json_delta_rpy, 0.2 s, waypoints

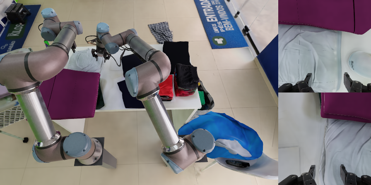R 660 284 74, 2 26 -97, 7 96 26, 54. L 698 510 138, 0 0 -100, 6 100 0, 67. Camera -162 -3 1011, 49 0 -87, -3 -100 -1

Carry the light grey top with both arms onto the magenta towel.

{"right": {"position": {"x": -0.2, "y": -0.1, "z": -8.1}, "rotation": {"roll": 0.1, "pitch": 0.0, "yaw": 0.1}, "grip": 0.15}, "left": {"position": {"x": 0.1, "y": -0.2, "z": 0.1}, "rotation": {"roll": -0.1, "pitch": 0.0, "yaw": -0.1}}}
